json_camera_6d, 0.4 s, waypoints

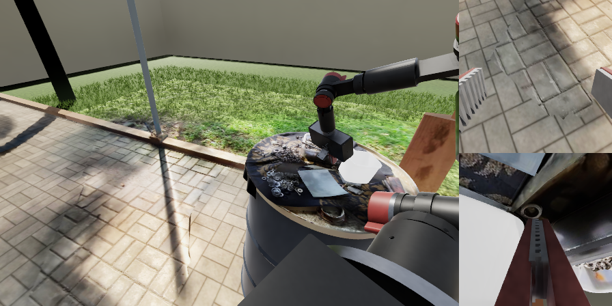R 393 27 753, 44 61 66, -44 -50 75, 0. L -634 708 564, -50 24 83, 77 -32 55, 70. Base. Head -40 33. Camera 483, 1 -83 -56
{"right": {"position": [0.393, 0.027, 0.753], "rotation": [-0.785, 0.618, -0.042, -0.435, -0.501, 0.748], "gripper": 0.000}, "left": {"position": [-0.634, 0.708, 0.564], "rotation": [-0.404, -0.914, 0.028, 0.769, -0.323, 0.552], "gripper": 0.070}, "base": [0.000, 0.000, 0.000], "head": [-0.699, 0.577]}

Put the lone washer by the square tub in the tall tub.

{"right": {"position": [0.407, 0.045, 0.772], "rotation": [-0.779, 0.626, -0.040, -0.444, -0.504, 0.741], "gripper": 0.000}, "left": {"position": [-0.634, 0.708, 0.564], "rotation": [-0.405, -0.914, 0.028, 0.768, -0.323, 0.553], "gripper": 0.070}, "base": [0.000, 0.000, 0.000], "head": [-0.696, 0.575]}
